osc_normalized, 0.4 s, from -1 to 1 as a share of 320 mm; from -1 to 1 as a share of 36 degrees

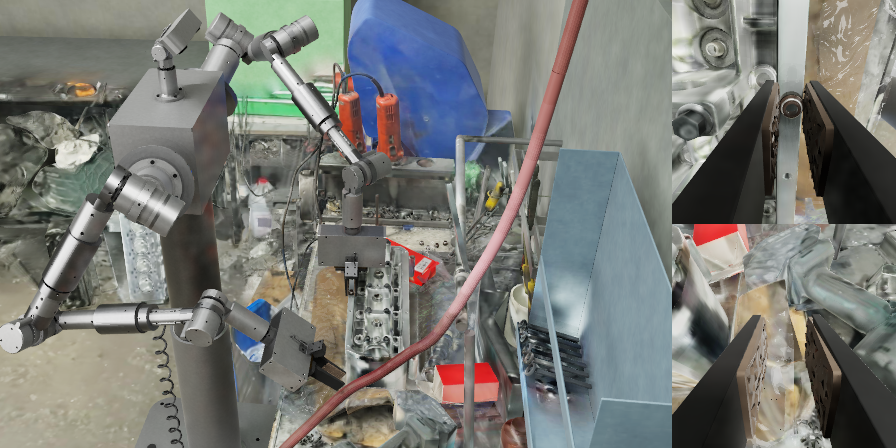R 372 -437 157, 78 2 -62, 0 -100 -2, 19. L 376 -154 158, 0 0 -100, -100 -5 0, 12. Camera 487 -1560 1301, -9 82 -56, 99 10 0

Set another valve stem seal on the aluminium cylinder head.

[0.000, 0.000, 0.000, 0.000, 0.000, 0.000, 0.50, -0.002, -0.006, -0.007, 0.000, 0.000, 0.000, 0.85]
